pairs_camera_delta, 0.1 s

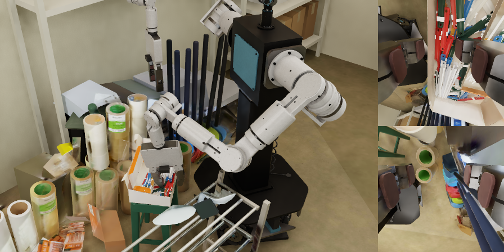R -169 -216 2254, 2 82 57, -32 -54 78, 101. L -81 251 1925, 13 63 77, -99 6 12, 69. Camera 1755, 0 -83 -56

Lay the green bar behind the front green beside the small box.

R: position x=+0 y=+0 z=+0 rotation rx=+0.0 ry=+0.0 rz=-0.1 | L: position x=+1 y=+2 z=-2 rotation rx=+0.1 ry=+0.2 rz=-0.4 grip=-1
